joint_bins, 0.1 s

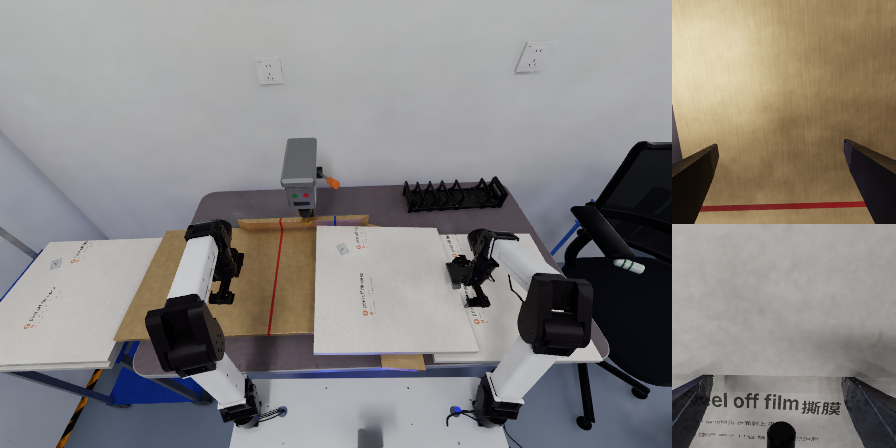R joints -6 100 72 -63 -5 -97, 306 -314 57, -3 10 -99, 100 3 -3, 88. L joints 12 93 82 -77 -4 -79, 288 374 135, -1 7 -100, 100 2 -1, 87. Camera -119 55 863, 67 2 -75, 0 -100 -3

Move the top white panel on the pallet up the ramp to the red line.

137 130 130 129 129 136 255 121 126 126 128 129 121 255
